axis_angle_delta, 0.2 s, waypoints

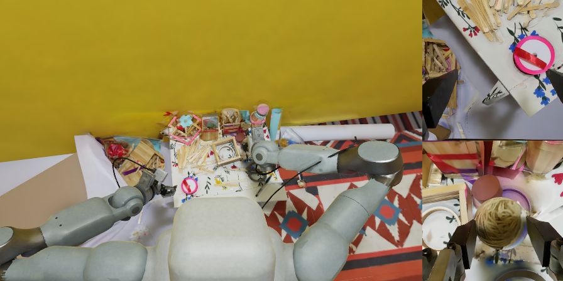R 510 -155 93, 50 7 -86, 15 -99 1, 50. L 333 201 129, 46 -29 -84, -53 -85 0, 88. Camera 9 9 1287, 40 1 -92, -2 -100 -2

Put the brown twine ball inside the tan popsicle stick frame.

right position: -0.5 3.5 -0.1; rotation: 0.01 0.45 0.89 2.2; gripper: 0.9
left position: 0.0 0.0 0.0; gripper: 8.9
